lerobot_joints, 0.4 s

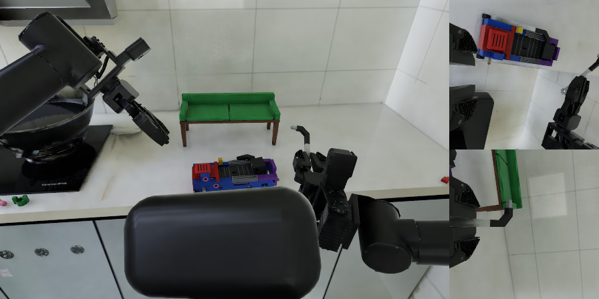R joints -95 -73 117 -139 -73 -24 -77, 520 -251 138, 99 -16 -4, -16 -98 -11, 12. L joints -117 33 -94 -63 51 48 -91, 528 118 208, -16 -64 -75, -96 -9 28, 26. Camera -67 20 562, 83 -7 -55, -8 -100 0
{"right_j1.pos": -95.2, "right_j2.pos": -72.9, "right_j3.pos": 117.0, "right_j4.pos": -138.6, "right_j5.pos": -72.7, "right_j6.pos": -23.6, "right_j7.pos": -77.3, "right_grip.pos": 14, "left_j1.pos": -116.8, "left_j2.pos": 33.0, "left_j3.pos": -94.3, "left_j4.pos": -63.2, "left_j5.pos": 51.4, "left_j6.pos": 48.4, "left_j7.pos": -90.9, "left_grip.pos": 32}

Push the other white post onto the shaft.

{"right_j1.pos": -93.9, "right_j2.pos": -70.9, "right_j3.pos": 118.4, "right_j4.pos": -141.9, "right_j5.pos": -66.1, "right_j6.pos": -22.9, "right_j7.pos": -77.9, "right_grip.pos": 0, "left_j1.pos": -118.8, "left_j2.pos": 35.9, "left_j3.pos": -93.0, "left_j4.pos": -66.0, "left_j5.pos": 56.1, "left_j6.pos": 57.8, "left_j7.pos": -90.2, "left_grip.pos": 31}
